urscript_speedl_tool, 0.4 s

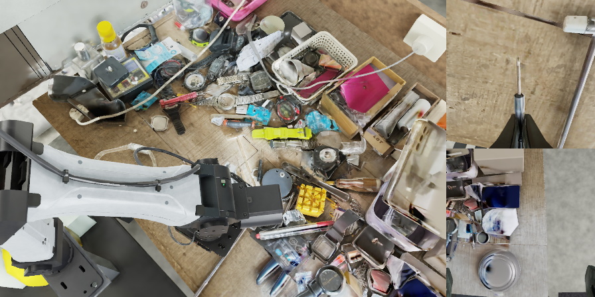R 300 446 -129, 31 89 33, 71 2 -71, 98. L -33 716 130, -6 100 0, 85 5 -53, 6. Camera 759, 0 92 38, 100 0 0

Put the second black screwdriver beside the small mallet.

speedl(in_tool([0.000, 0.000, 0.000, 0.00, 0.00, 0.00]), a=5) # right
rq_move(0) # right
speedl(in_tool([-0.031, 0.010, 0.040, 0.00, 0.00, 0.29]), a=5) # left
rq_move(252) # left
